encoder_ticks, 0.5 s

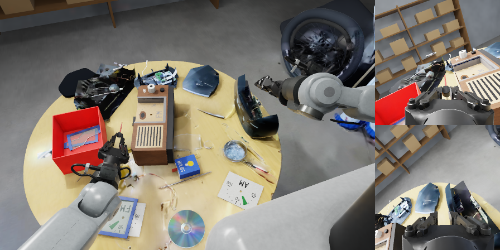R joints -13 21 -28 127 122 13 66, 543 -251 256, 78 -3 -62, -41 -78 -47, 23. L joints 33 -23 33 -106 -44 2 -24, 570 238 157, 92 -27 -28, -36 -87 -33, 17. Camera -6 195 891, 58 -20 -79, -33 -94 0
1896,2287,1724,3489,3442,2201,2794,23,2427,1781,2422,846,1548,2067,1770,17

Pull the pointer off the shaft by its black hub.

1896,2287,1724,3489,3442,2201,2794,24,2419,1778,2486,886,1433,1993,1784,0
